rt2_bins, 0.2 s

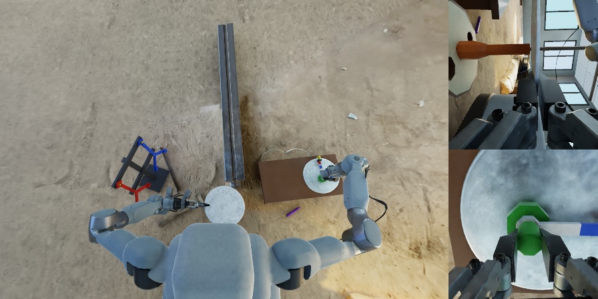R 411 -612 189, 5 3 -100, 98 17 6, 22. L 242 75 232, -4 -100 -1, 0 -1 100, 3. Camera 79 -26 1516, 36 1 -93, 0 -100 -1

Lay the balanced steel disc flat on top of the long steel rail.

0 128 128 128 128 128 128 255 133 126 142 128 129 133 255
